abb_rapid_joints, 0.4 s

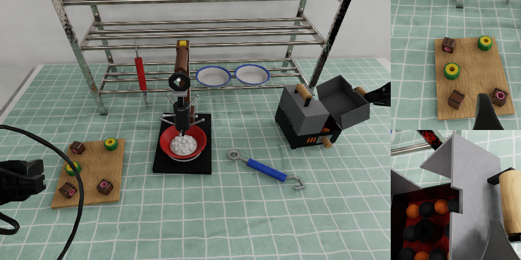R joints -33 116 -84 58 53 -64, 471 -433 131, 66 36 -66, 12 -92 -38, 31. L joints -1 36 -32 -2 35 -1, 228 290 215, 79 -1 -61, -1 -100 0, 34. Camera 0 29 528, 69 -2 -72, -3 -100 -1
T_ROB_R: MoveAbsJ [-32.8,116.3,-84.2,58.3,52.9,-63.9], vmax, fine, tool0;
T_ROB_R: g_MoveTo 30.9;
T_ROB_L: MoveAbsJ [-0.6,36.5,-32.0,-1.5,35.2,-1.2], vmax, fine, tool0;
T_ROB_L: g_MoveTo 34.2;

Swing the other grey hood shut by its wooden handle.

T_ROB_R: MoveAbsJ [-31.0,117.5,-84.5,59.2,50.3,-64.6], vmax, fine, tool0;
T_ROB_R: g_MoveTo 31.5;
T_ROB_L: g_MoveTo 35.2;
